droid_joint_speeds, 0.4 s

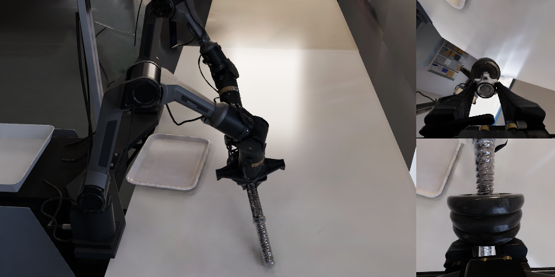R joints 9 110 -70 34 57 -115, 344 -148 79, 0 42 -91, 97 21 10, 22. L joints -26 108 -50 70 -53 111, 311 -29 140, 23 -90 -38, 78 40 -48, 46. Camera 327 -1155 841, -7 84 -53, 100 8 0

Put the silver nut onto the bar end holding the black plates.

[0.00, 0.00, 0.00, 0.01, 0.00, 0.00, 1.00, 0.06, -0.04, 0.03, 0.08, -0.04, -0.06, 0.70]
